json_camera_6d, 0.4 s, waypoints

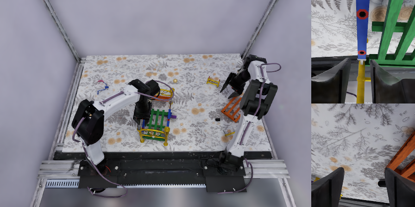R 408 -60 1050, -26 42 87, 80 60 -5, 55. L -67 98 928, 1 52 85, 99 11 -8, 27. Camera 949, -2 -51 -86
{"right": {"position": [0.408, -0.060, 1.050], "rotation": [0.541, -0.684, 0.489, 0.800, 0.598, -0.047], "gripper": 0.055}, "left": {"position": [-0.067, 0.098, 0.928], "rotation": [0.138, -0.845, 0.517, 0.990, 0.115, -0.076], "gripper": 0.027}}

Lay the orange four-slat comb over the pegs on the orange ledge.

{"right": {"position": [0.488, -0.013, 1.017], "rotation": [0.708, -0.606, 0.362, 0.706, 0.600, -0.377], "gripper": 0.056}, "left": {"position": [-0.066, 0.099, 0.924], "rotation": [0.145, -0.839, 0.525, 0.989, 0.114, -0.092], "gripper": 0.028}}
